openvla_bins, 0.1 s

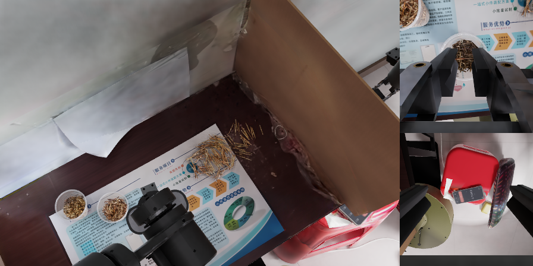R 392 -77 925, -1 35 94, 86 -47 19, 78. L -76 165 871, -6 22 97, 91 -39 14, 16. Camera 972, 0 -34 -94

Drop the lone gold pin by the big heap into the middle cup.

128 128 128 128 128 128 255 128 128 131 128 128 128 46
